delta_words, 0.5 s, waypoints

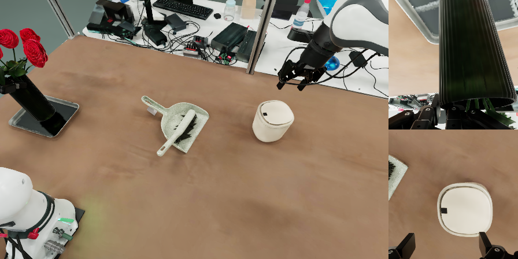R 328 532 526, -25 97 -5, 95 26 18, 84. L -676 579 599, 47 65 60, -81 4 59, 10. Camera 798, 0 83 56, 100 0 0

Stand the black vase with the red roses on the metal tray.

R right 0 tipaway 0 close 1 L up 20 near 11 tipaway 4 cw 1 close 10
